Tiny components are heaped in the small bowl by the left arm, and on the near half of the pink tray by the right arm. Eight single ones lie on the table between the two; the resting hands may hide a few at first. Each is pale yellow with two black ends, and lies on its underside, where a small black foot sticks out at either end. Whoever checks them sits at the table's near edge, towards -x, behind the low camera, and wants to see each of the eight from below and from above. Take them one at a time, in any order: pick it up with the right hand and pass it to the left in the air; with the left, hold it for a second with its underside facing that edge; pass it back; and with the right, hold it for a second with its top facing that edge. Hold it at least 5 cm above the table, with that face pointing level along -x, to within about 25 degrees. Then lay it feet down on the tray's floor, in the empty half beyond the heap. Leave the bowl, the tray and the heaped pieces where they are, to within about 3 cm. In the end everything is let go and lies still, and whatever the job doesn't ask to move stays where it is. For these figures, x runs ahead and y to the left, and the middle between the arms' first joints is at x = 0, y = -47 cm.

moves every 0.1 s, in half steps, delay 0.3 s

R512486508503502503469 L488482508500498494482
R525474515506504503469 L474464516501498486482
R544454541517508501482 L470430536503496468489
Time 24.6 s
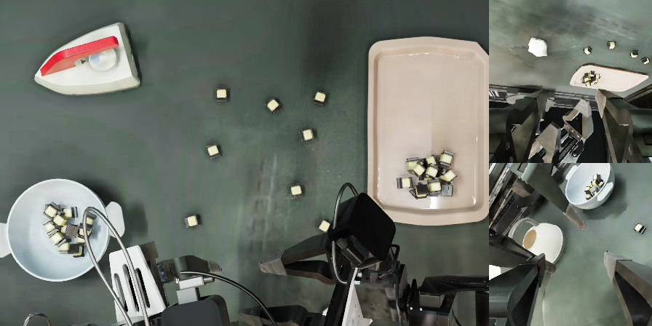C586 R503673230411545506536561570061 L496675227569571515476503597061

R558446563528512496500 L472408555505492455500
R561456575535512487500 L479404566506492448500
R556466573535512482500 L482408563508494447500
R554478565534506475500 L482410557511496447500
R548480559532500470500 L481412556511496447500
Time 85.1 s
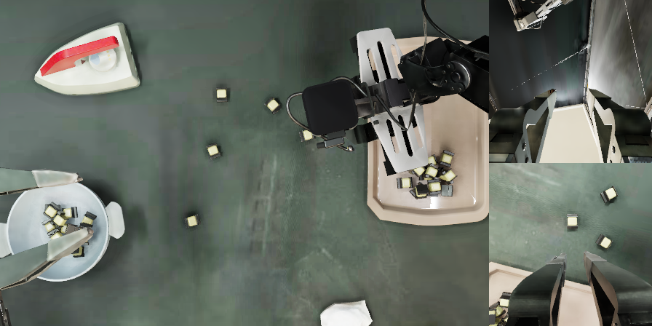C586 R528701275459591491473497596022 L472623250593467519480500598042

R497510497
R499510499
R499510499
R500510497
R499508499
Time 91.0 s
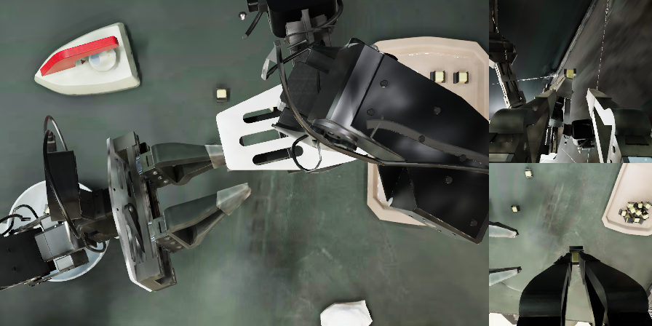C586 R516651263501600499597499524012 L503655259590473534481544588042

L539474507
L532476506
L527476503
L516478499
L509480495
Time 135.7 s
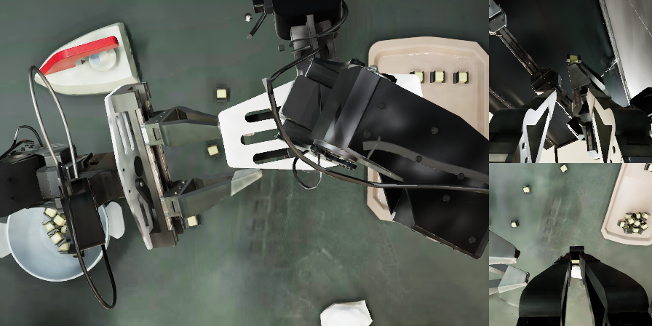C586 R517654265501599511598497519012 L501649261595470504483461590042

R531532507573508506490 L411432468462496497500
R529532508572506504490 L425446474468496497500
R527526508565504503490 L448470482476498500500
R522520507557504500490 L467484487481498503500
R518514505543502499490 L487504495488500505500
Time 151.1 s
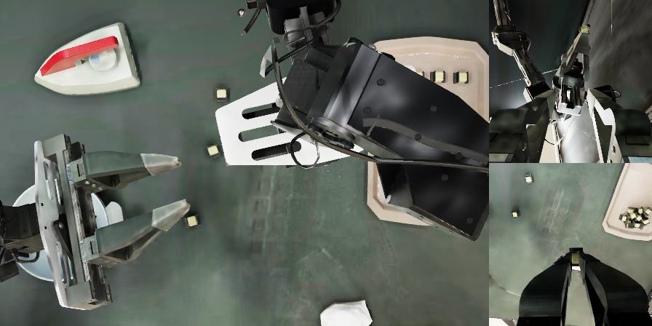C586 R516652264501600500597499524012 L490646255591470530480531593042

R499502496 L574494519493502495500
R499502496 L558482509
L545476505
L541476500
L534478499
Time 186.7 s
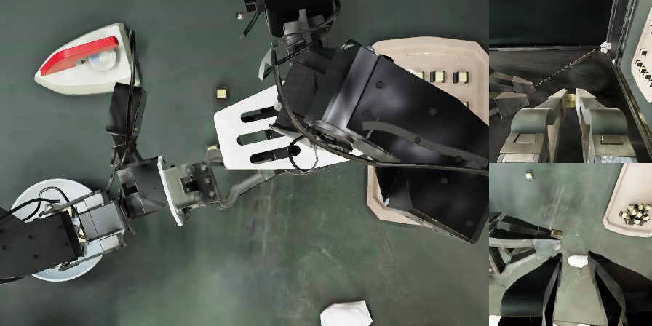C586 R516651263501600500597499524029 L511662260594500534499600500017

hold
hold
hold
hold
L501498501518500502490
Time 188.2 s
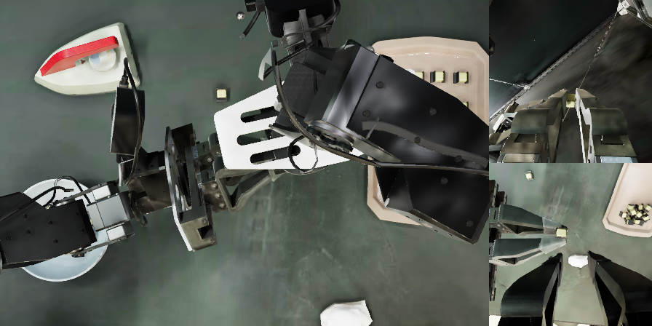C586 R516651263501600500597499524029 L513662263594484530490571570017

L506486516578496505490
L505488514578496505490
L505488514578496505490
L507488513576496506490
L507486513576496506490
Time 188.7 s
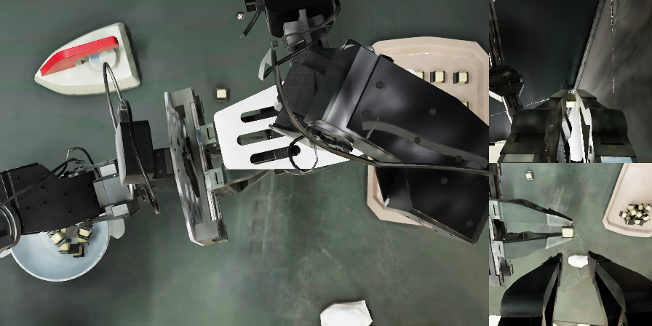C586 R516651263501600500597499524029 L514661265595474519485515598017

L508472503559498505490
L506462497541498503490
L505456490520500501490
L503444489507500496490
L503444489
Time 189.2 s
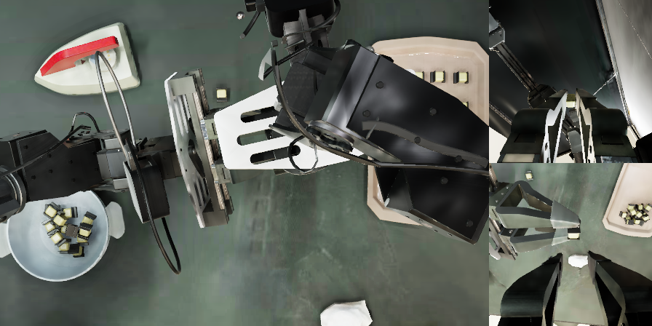C586 R516651263501600500597499524029 L516660267596473505484459590017

L503452489
L502460490
L502468493
L500470494
L500472494
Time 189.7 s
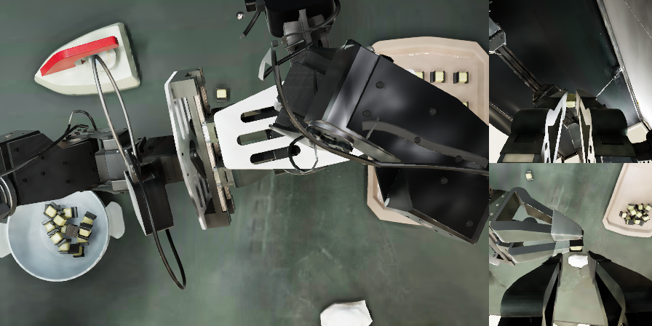C586 R516651263501600500597499524029 L516655266596473504484453587017

L500474494
L502474493
L502480496
L502488496
L500494500
hold
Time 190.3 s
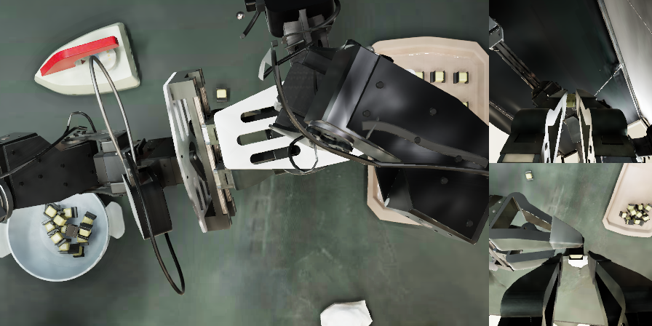C586 R516651263501600500597499524029 L516653265596472504483453587017

hold
hold
hold
R500500500500500500471
R500500500500500500471
R500500500500500500484
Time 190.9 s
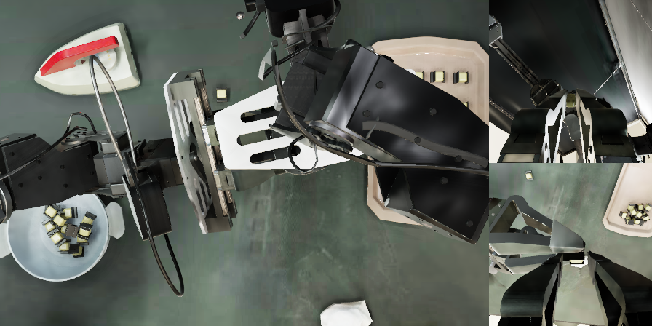C586 R516651263501600500597499524029 L516652265596472504483454587017

R499500501500500500488
R500500500500500500488
R500498500500500500488
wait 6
L501500499500500500527
L501502499500500500527
L500500500500500500519
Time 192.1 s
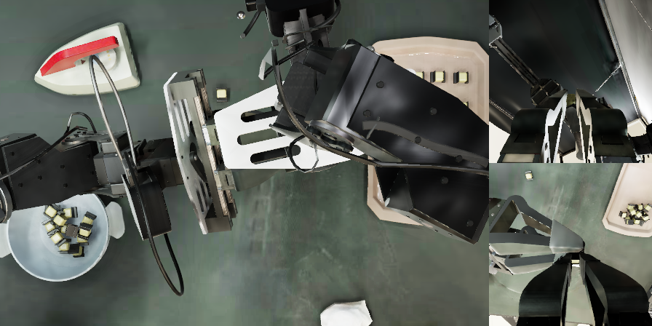C586 R516651263501600500597499524012 L516651265596471504483454587017

hold
hold
hold
hold
L475508499
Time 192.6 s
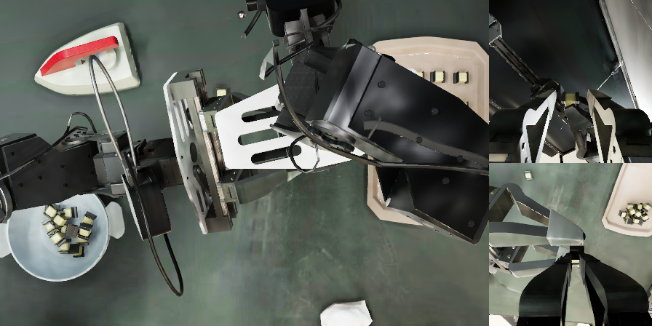C586 R516651263501600500597499524012 L516651265596471504483454587042

L450516499
R504510502514502501490 L407504488492500500500
R510518505530506503490 L375488485483496499500
R517522501551508505490 L369450473469498496500
R523524498565510508490 L378428462462498494500
R526528498573508509490 L390418457458498495500
R530530503576508506490 L397420459456498497500
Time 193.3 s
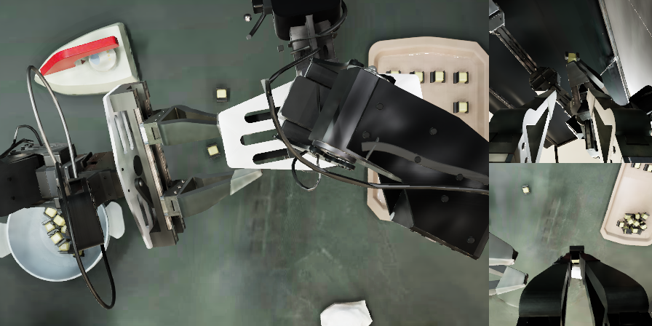C586 R517654265501599511598497520012 L501648261595469505483460590042

R529532505575508505490 L412434467462498497500
R529532505572508504490 L426450473467498500500
R525526507562506503490 L451474482476498503500
R521522505554504499490 L466490490481498503500
R518516505543502499490 L487512498487498507500
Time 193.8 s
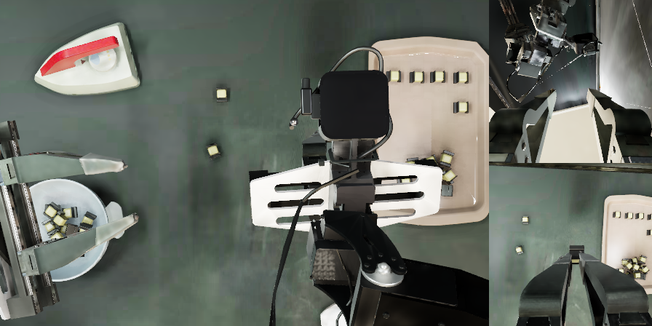C586 R522661266500579561600496506012 L478626251592464514482489598042

R515518502533502497490 L500522506493498507500
R511516500520500495490 L507528507494498508500
R507514499510498493490 L508530506494500508500
R506510497505498493490 L510528505495500507500
R506510497503500494490 L510530505495500507500
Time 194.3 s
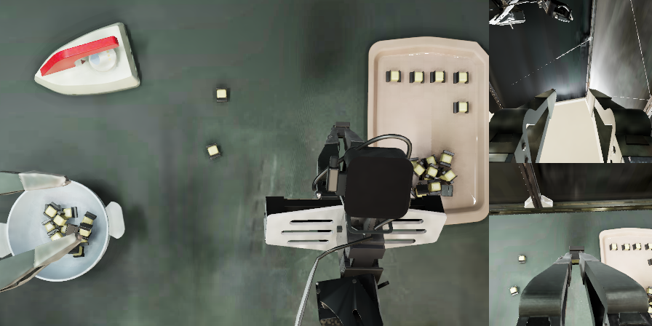C586 R524664267500555583600500500012 L471619249592464518480498598042

R504510496 L508526506497500506500
R504510496 L506516503
R504508496 L504508502
R501504499
R503504500
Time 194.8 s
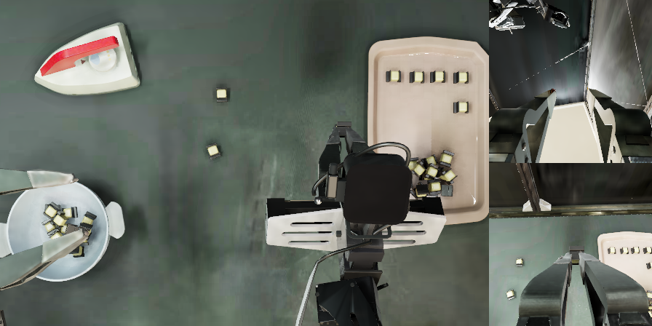C586 R525664267501553585600498500012 L472622249592467519480500598042

hold
hold
hold
hold
hold
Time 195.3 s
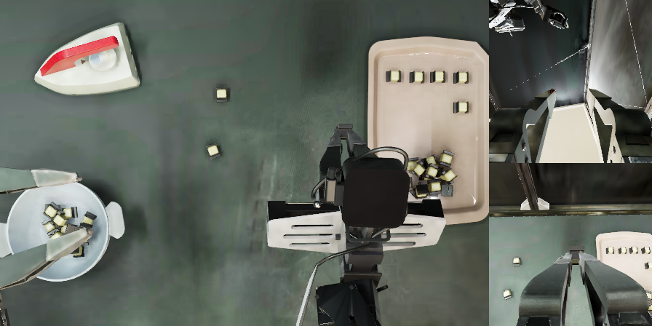C586 R525665267502552585600497500012 L472623250593467519480500598042

hold
hold
hold
hold
hold
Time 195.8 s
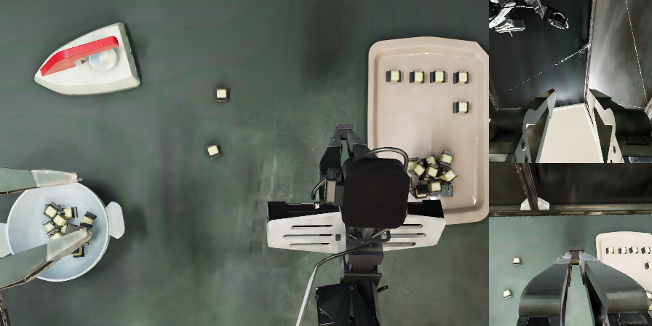C586 R525665267502552585600497500012 L472623250593467519480500598042

hold
R510510505489488491490
R521520508480478481490
R536528516467468470490
R549534523459462464490
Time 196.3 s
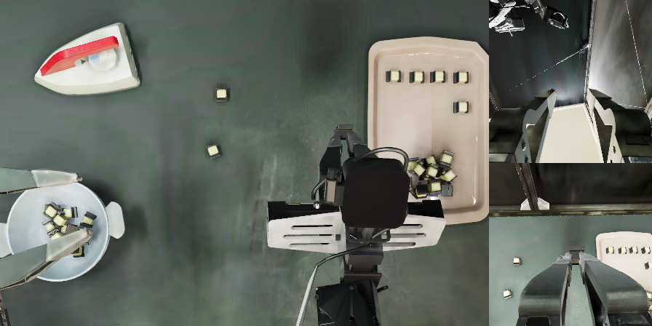C586 R525666267501553585600496501012 L472623250593467519480500598042

R553538525455458463490
R554542524455458463490
R554542521453458464490
R552542518452458463490
R552540518452460463490
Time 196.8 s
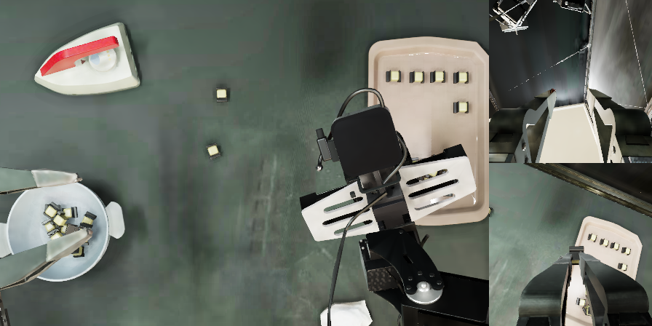C586 R534674270497574567589472535012 L472623250593467519480500598042

R547538516453460464490
R545540519453460464490
R542540519453460461490
R542538522453460461490
R542538522453460461490
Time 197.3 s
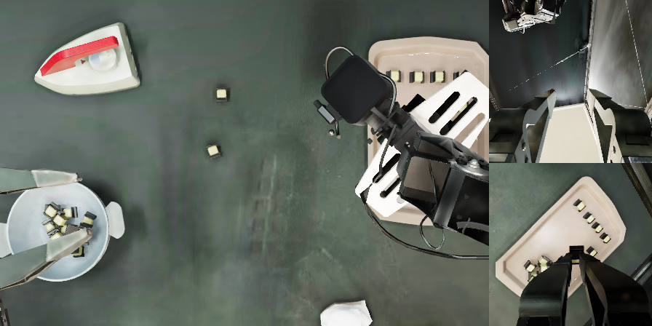C586 R547684274508593537557465574012 L472623250593467519480500598042

R543542520453460461490
R544548522453460461490
R539560519462466467490
R532572517467472473490
R515564513481484485490
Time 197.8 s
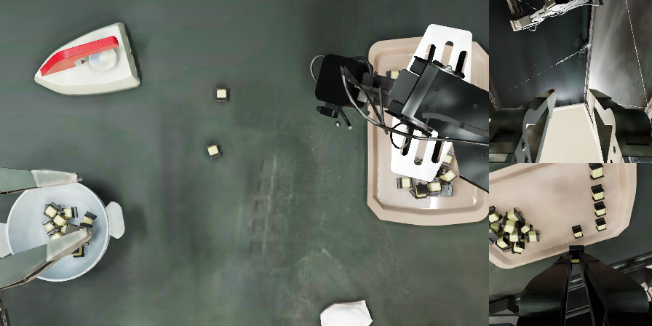C586 R558694278533594510517484597012 L472623250593467519480500598042

R502552509492494497490
R495538507
R497532506
R501526501
R503522500
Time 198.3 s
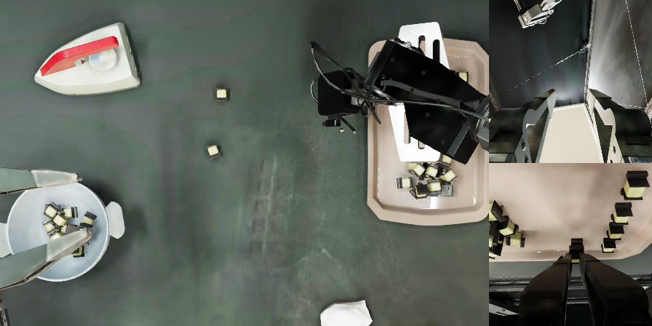C586 R563707281547588500499500600012 L472623250593467519480500598042

R504512499
R504506499
R504502499
R503502497
R504502499
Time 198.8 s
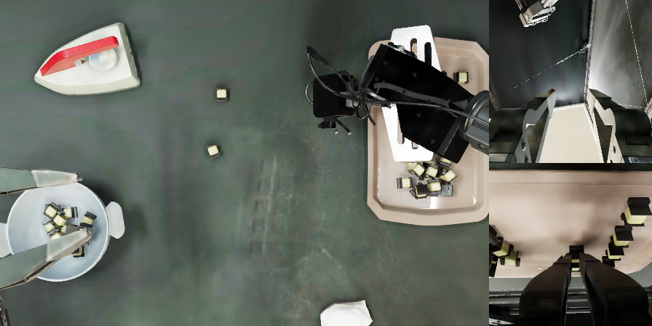C586 R562712281546589501498500600012 L472623250593467519480500598042

hold
hold
R500500500500500500514
R499500499500500500511
R497500500500500500508
hold
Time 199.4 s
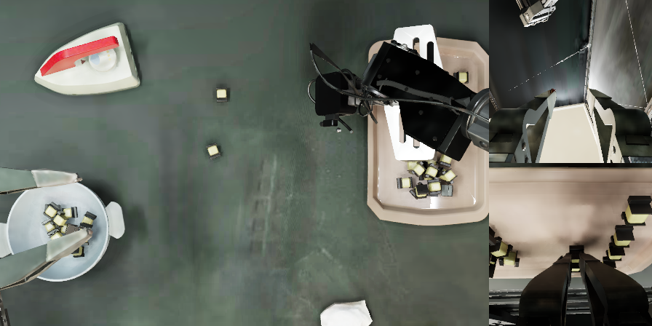C586 R562712281546589500499500600013 L472623250593467519480500598042

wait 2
R500472500
R499444501
R466412496508514512500
R431392490517526525500
R389422477527542538500
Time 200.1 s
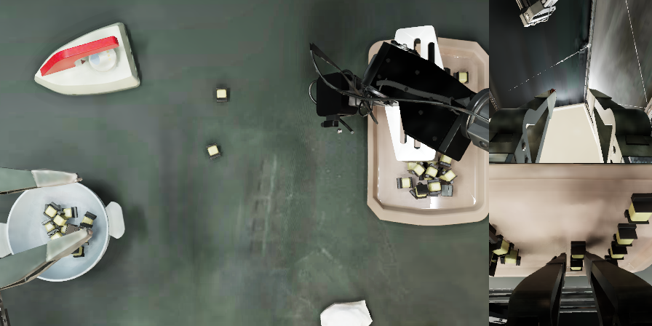C586 R563711281547588499500501600022 L472623250593467519480500598042

R363456466532550547500
R349484463535556550500
R344492464536556551500
R344496464537556553500
R344500464537554553500
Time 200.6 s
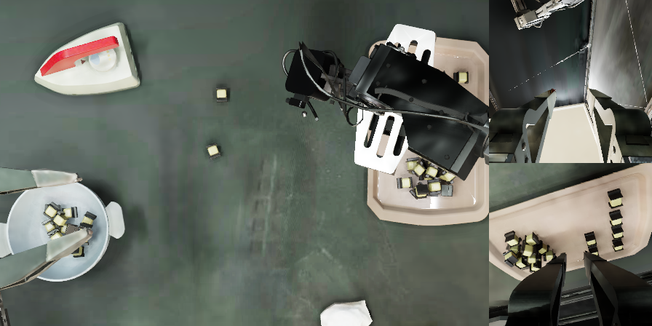C586 R547699276529596502531488594022 L472623250593467519480500598042

R346504465536554551500
R349506465535552550500
R367502470532544544500
R382500472530536538500
R407494482524526529500
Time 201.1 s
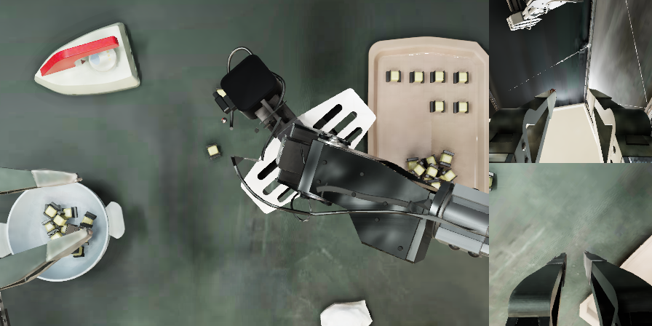C586 R516702268499597523577486562022 L472623250593467519480500598042

R426492487517518522500
R454488494512508513500
R472486499507500507500
R484486501504498504500
R486486499504498504500
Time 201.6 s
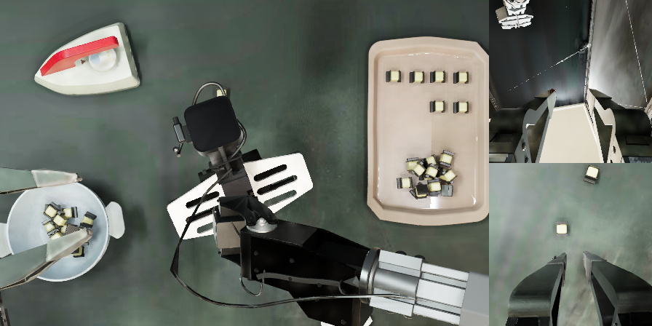C586 R497705262487590541593496537022 L472623250593467519480500598042

R486486499504498504500
R486486499
R487488498
R490492498
R496494498
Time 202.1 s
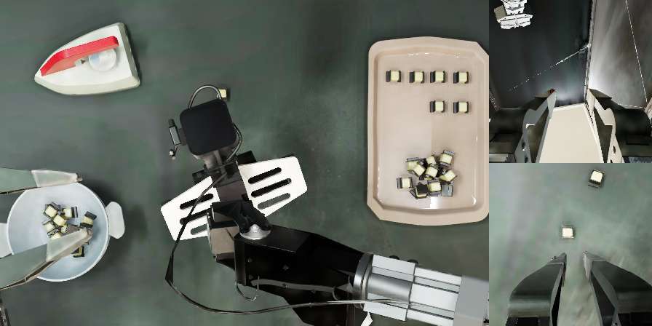C586 R495704263487589543593497536022 L472623250593467519480500598042

hold
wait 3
R497516508500500500508
R492534518500500500508
R490550528500502500505
R493556534
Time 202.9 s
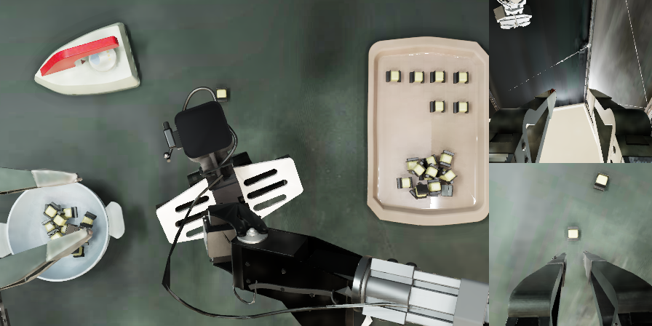C586 R494703262485589544593497537023 L472623250593467519480500598042

R496546534
R497534527
R501520518
R502510514
R502506511
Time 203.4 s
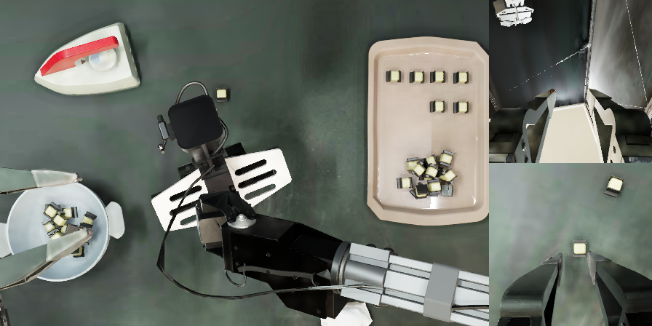C586 R491712266485589544593498538029 L472623250593467519480500598042

R504504510
R505506509
R505504509
R505504509
R503504506
R503502503
hold
